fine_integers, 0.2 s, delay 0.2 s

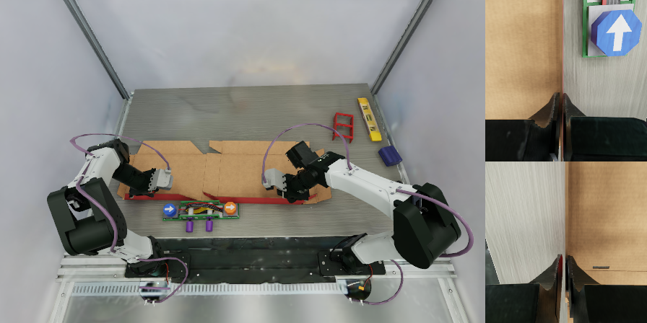R 202 -129 54, -1 42 -91, 100 -3 -2, 2. L 224 344 56, -3 -43 -90, -100 3 2, 2. Camera -112 24 853, 50 1 -87, -1 -100 -2
20159,-12862,5384,-20125,-19397,-4173,245,22380,34408,5565,19377,-19924,4143,249

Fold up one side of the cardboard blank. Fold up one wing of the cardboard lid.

20092,-12476,5077,-20074,-19351,-3969,0,21884,34991,5256,19404,-19822,3781,0
